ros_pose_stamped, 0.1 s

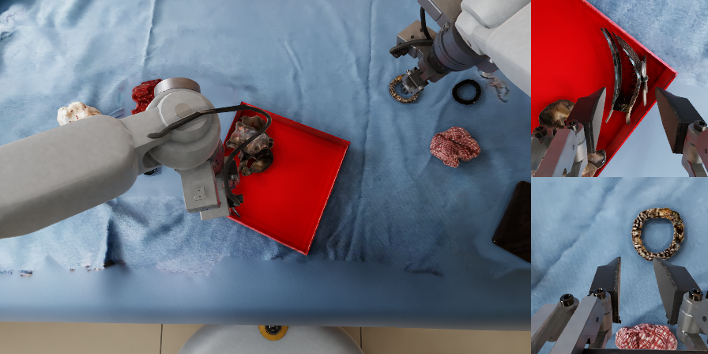R 621 -263 87, 9 7 -99, 61 -80 0, 28. L 417 100 79, -10 -2 -99, -20 98 0, 44. Camera 293 -7 856, 19 2 -98, 1 -100 -2
right_pose: {position: {x: 0.6212, y: -0.2635, z: 0.0866}, orientation: {x: -0.946, y: -0.319, z: -0.053, w: 0.017}}
right_gripper: {position: 0.0278}
left_pose: {position: {x: 0.4175, y: 0.1000, z: 0.0788}, orientation: {x: 0.101, y: -0.994, z: 0.005, w: 0.053}}
left_gripper: {position: 0.0442}

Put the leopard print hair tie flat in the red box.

right_pose: {position: {x: 0.6224, y: -0.2654, z: 0.0855}, orientation: {x: -0.946, y: -0.319, z: -0.054, w: 0.016}}
right_gripper: {position: 0.0276}
left_pose: {position: {x: 0.4190, y: 0.1015, z: 0.0894}, orientation: {x: 0.102, y: -0.993, z: 0.004, w: 0.052}}
left_gripper: {position: 0.0453}
